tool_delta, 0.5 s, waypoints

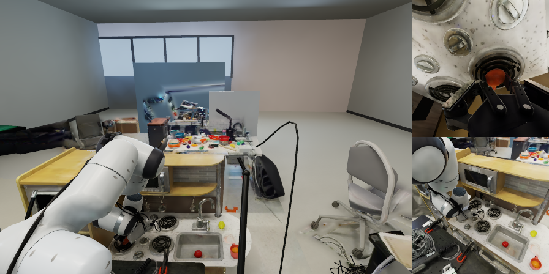R -431 852 866, -32 93 20, -54 0 -84, 43. Camera 884, 0 30 95, 100 0 0

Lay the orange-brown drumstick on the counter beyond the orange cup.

R496500482501499500460
